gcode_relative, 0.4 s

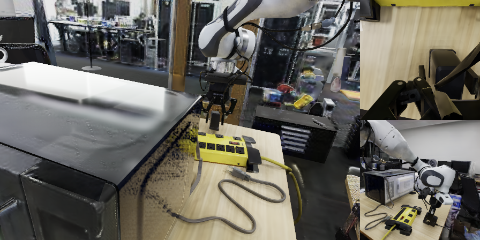R 561 -365 38, -9 24 -97, 94 34 -1, 53. Camera 368 406 395, 36 -83 -42, -90 -43 9

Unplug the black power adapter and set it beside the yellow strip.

G91 G1 X-0.5 Y0.1 Z0.5 A0.1 B0.0 C0.0 S52.9
